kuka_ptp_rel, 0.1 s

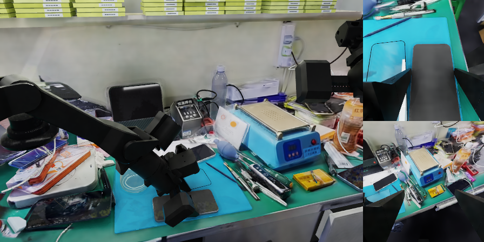R joints 0 70 75 -45 0 -1, 351 -309 293, 76 0 -65, 1 -100 2, 86. L joints -40 122 76 -10 19 26, 348 -52 19, 20 -58 -79, -95 -32 -1, 70. Camera -71 -80 453, 88 10 -46, 12 -99 0

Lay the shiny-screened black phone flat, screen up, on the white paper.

R: GRIP(86.0)
L: PTP_REL {A1 -0.05, A2 -0.57, A3 0.41, A4 -1.21, A5 -0.03, A6 -0.05}
L: GRIP(59.5)
